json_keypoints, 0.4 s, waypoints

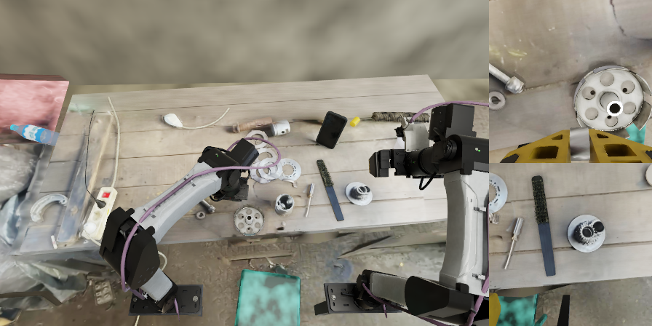R 270 -332 312, 46 0 -89, 0 -100 0, 94. L 273 89 155, 20 -4 -98, -12 -99 2, 9. Camera -83 47 898, 53 1 -85, -1 -100 -1
{"right": {"points": [214.9, -332.2, 418.6, 269.8, -275.0, 311.9, 269.7, -389.4, 311.8]}, "left": {"points": [248.9, 94.0, 271.9, 271.6, 74.4, 154.8, 275.1, 103.5, 154.3]}}

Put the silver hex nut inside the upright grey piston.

{"right": {"points": [215.0, -332.2, 418.6, 270.0, -275.0, 312.0, 269.8, -389.4, 311.9]}, "left": {"points": [253.5, -70.7, 254.0, 276.8, -84.7, 136.7, 280.5, -65.0, 136.8]}}
